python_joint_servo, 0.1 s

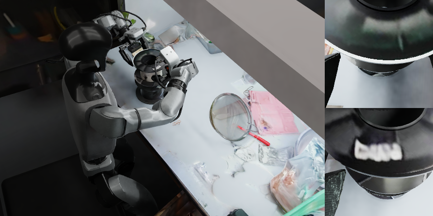R joints -78 -8 44 39 18 26 73, 287 121 152, -27 73 -63, 94 33 -2, 82. L joints -6 76 9 4 -31 16 -83, 247 234 143, 24 -71 -66, -94 -35 3, 82. Camera -149 -836 1199, 27 59 -76, 91 -42 0
right.servo_j([-1.356, -0.135, 0.766, 0.679, 0.310, 0.461, 1.269])
right.gripper.move(0.082)
left.servo_j([-0.099, 1.323, 0.152, 0.068, -0.544, 0.283, -1.447])
left.gripper.move(0.082)

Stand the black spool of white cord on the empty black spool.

right.servo_j([-1.368, -0.111, 0.769, 0.689, 0.305, 0.440, 1.267])
left.servo_j([-0.122, 1.311, 0.149, 0.075, -0.581, 0.252, -1.450])
